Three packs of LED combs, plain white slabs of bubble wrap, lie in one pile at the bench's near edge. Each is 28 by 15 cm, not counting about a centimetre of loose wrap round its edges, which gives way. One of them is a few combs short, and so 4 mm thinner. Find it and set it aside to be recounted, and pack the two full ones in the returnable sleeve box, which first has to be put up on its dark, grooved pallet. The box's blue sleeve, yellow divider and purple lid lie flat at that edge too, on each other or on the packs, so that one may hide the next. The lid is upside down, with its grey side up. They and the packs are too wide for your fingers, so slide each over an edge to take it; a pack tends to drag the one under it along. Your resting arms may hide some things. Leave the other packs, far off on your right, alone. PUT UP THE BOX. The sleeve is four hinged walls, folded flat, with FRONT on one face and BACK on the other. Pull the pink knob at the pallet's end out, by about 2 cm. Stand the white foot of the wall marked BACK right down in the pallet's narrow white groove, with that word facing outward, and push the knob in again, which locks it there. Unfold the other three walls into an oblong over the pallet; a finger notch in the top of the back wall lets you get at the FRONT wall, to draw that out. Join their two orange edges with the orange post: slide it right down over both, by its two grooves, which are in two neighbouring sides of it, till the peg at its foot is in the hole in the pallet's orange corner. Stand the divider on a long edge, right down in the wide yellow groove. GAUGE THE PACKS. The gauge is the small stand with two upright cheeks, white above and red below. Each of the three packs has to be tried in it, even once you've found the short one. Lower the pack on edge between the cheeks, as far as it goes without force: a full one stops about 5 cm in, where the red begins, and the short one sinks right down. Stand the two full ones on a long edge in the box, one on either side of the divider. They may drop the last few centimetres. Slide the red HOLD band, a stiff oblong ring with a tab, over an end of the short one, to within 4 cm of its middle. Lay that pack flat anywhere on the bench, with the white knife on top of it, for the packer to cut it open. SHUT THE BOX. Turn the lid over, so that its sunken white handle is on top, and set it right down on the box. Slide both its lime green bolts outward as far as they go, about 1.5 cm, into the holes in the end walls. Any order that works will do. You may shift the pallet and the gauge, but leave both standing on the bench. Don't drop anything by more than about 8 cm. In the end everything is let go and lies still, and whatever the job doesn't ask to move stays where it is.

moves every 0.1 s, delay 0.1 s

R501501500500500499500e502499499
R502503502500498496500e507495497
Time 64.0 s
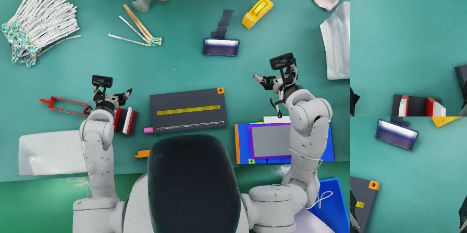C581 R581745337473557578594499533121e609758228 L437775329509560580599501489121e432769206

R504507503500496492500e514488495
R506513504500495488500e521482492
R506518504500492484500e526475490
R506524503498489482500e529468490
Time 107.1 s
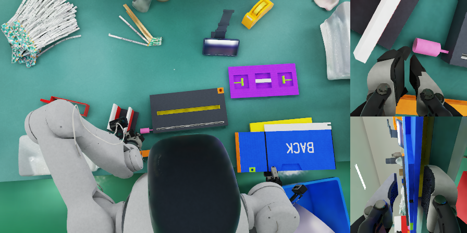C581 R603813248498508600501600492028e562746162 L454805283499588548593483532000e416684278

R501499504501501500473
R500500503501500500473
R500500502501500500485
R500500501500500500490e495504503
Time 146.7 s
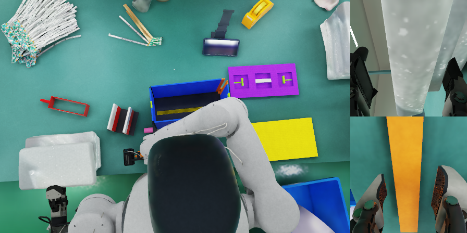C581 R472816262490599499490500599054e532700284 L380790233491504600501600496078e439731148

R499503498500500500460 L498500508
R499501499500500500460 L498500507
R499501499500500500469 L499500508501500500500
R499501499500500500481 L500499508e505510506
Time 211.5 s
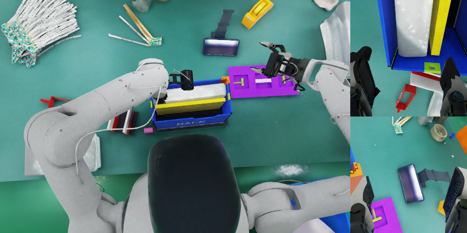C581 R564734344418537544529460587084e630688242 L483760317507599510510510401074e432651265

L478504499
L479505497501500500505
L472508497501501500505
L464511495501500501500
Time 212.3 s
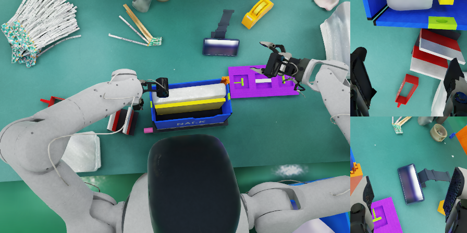C581 R564734344418537544529460587084e630688242 L459767313505599513508513401084e418651260

L479507495
L480508494499501500505
L474511493499502500505
L467514490
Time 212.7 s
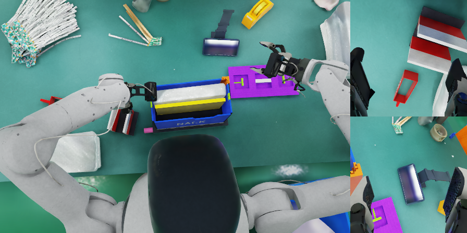C581 R564734344418537544529460587084e630688242 L449772310505599512507512401088e411653258

L480509493498500500500
L480508493498500500505
L474511493498501500505
L467515489497500501500
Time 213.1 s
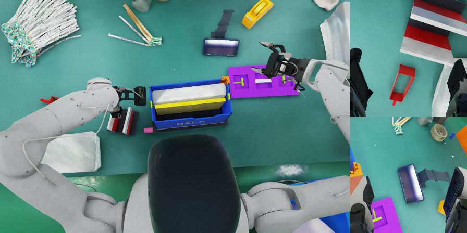C581 R564734344418537544529460587084e630688242 L439776307505599510505509401092e405655256

L480509493
L480509491497500500505
L474511489497501500505
L467513488496500500500
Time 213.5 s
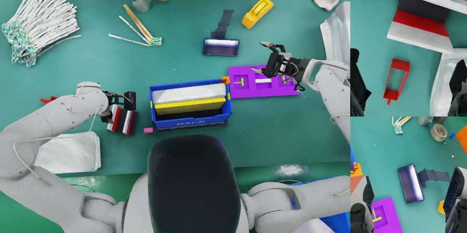C581 R564734344418537544529460587084e630688242 L429781302505600506504506400097e400658253

L480508493
L479507493498499501500
L473508490497500501500
L466510487495500501500
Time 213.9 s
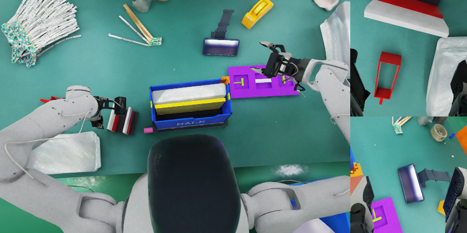C581 R564734344418537544529460587084e630688242 L420785297505600500504500400097e395660251

L479505494
L479504494498499501500
L473506489496500501500
L466507486495499501500
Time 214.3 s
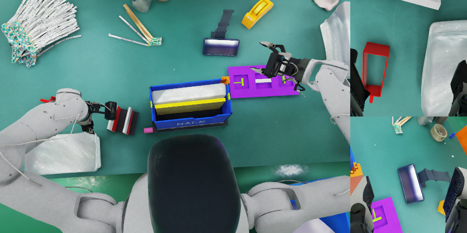C581 R564734344418537544529460587084e630688242 L410788292504600495503494400097e392662248

L479503493
L478501493497499501500e501497499
L472501489495500501500e502496499
L463501485494499502500
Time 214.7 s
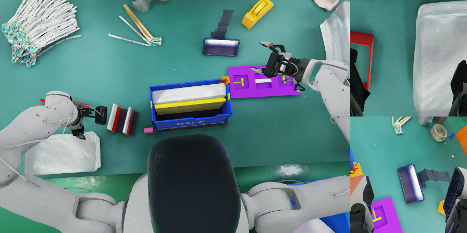C581 R564734344418537544529460587084e630688242 L400789286504599488503488401097e390663246

L478500492497499501500
L479498492497498501500e505495503
L473496488494499501500e508493505
L465495486494499503500
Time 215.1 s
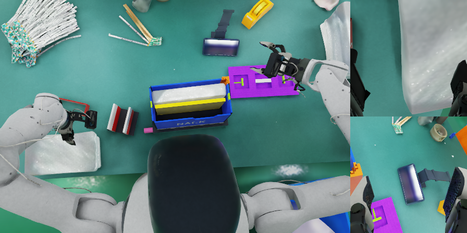C581 R564734344418537544529460587084e630688242 L391789280504598480505480402097e390663246

L477497492496499502500
L483496493497498501500e511494508
L484495493497498501500e516492512
L480494492496499502500
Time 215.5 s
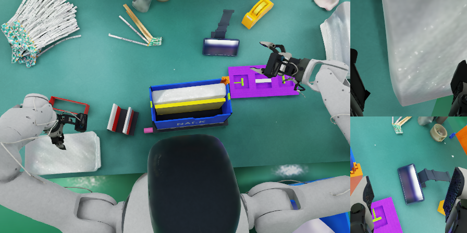C581 R564734344418537544529460587084e630688242 L384788276504597476507476403097e392662248

L485495494497499501500
L489496496498499501500e514496512
L491497497e519494516
L489496497498500502500
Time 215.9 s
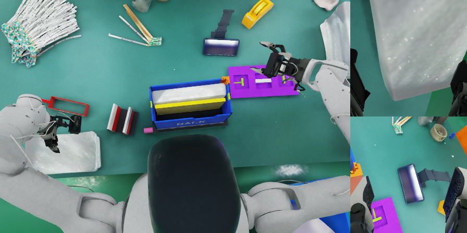C581 R564734344418537544529460587084e630688242 L379786273503596472508472404097e395660251

L491497497497500502500
L492497498
L493497499499499501500e514499512
L495497500e518498515
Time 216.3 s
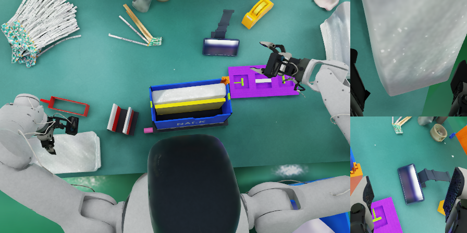C581 R564734344418537544529460587084e630688242 L377786271504595469509469405097e399659254

L495498500
L497499500
hold
L499499502
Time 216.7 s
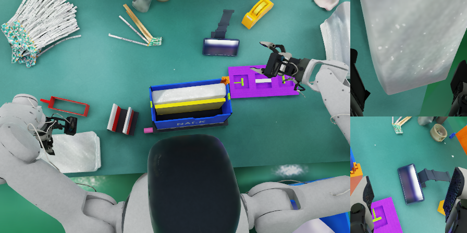C581 R564734344418537544529460587084e630688242 L376785271502595469509468406097e402659257

L499499502
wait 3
L501515500500501500500
L501530500
L502536497
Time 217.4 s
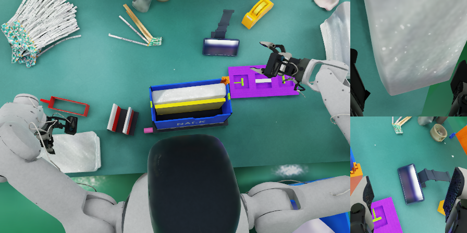C581 R564734344418537544529460587084e630688242 L376791272502595469509469405097e402662259

L501529495e502522516
L500524494e504518514
L499513489
L500505485
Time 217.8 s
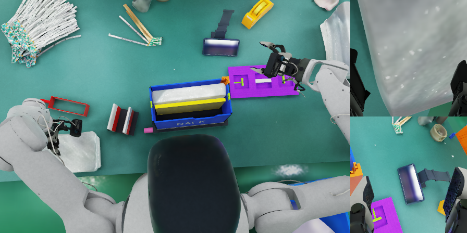C581 R564734344418537544529460587084e630688242 L376800270502595469508469405097e401668263

L501501480
L501500477
L501499472
L502500469
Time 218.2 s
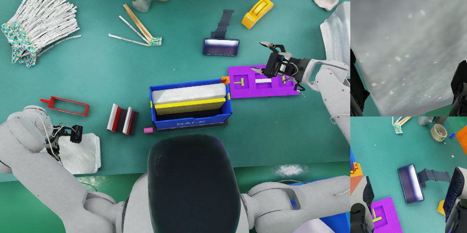C581 R564734344418537544529460587084e630688242 L376800263501595470508470405098e400667261

L502500468
L502500468
L502477482499500499500
L503453498
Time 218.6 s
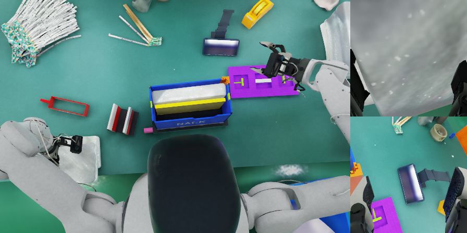C581 R564734344418537544529460587084e630688242 L377797253502595469508469405098e401661256

L502442502505500499500
L503443494509500499500
L503444481511499498500
L502445479514499498500
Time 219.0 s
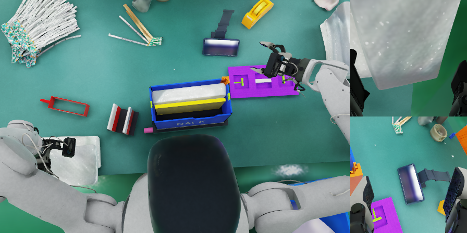C581 R564734344418537544529460587084e630688242 L378774251504598478507478403098e409644242

L500449473517498499500
L499452469519498499500
L501461468519498498500
L501468470520498499500
